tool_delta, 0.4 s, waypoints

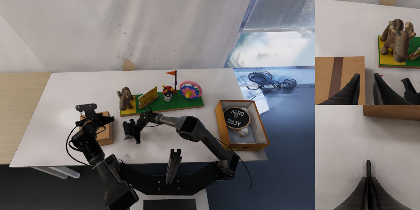R -186 952 391, -55 81 -20, -34 0 94, 5. L -290 681 390, -11 64 76, 99 1 14, 17. Camera 966, -1 84 55, 100 1 0

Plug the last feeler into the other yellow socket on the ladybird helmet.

R511500463499500500495 L501500500500500500501
